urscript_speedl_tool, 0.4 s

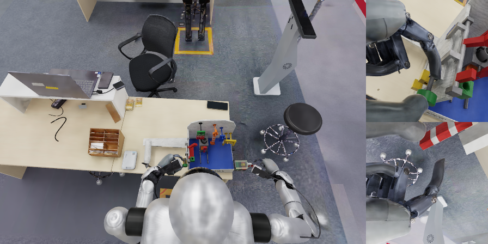R 442 1246 359, -47 88 10, -1 -11 99, 32, tips 46 122 106, 42 162 117, 15 109 55, -1 115 59, -24 114 57. L -21 1069 321, 83 56 -5, -8 3 -100, 26, tips 41 -121 90, 44 -144 128, 17 -105 64, 1 -110 63, -23 -110 63. Camera 1316, -1 88 47, 100 1 0

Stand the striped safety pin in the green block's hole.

speedl(in_tool([-0.002, 0.004, 0.005, 0.00, 0.01, 0.01]), a=5) # right
rq_move(177) # right
set_thumb([0.000, 0.000, 0.000]) # right
set_index([0.000, 0.000, 0.000]) # right
set_middle([0.000, 0.000, 0.000]) # right
set_ring([0.000, 0.000, 0.000]) # right
set_little([0.000, 0.000, 0.000]) # right
speedl(in_tool([0.000, 0.000, 0.000, 0.00, 0.00, 0.00]), a=5) # left
rq_move(171) # left
set_thumb([0.000, 0.000, 0.000]) # left
set_index([0.000, 0.000, 0.000]) # left
set_middle([0.000, 0.000, 0.000]) # left
set_ring([0.000, 0.000, 0.000]) # left
set_little([0.000, 0.000, 0.000]) # left
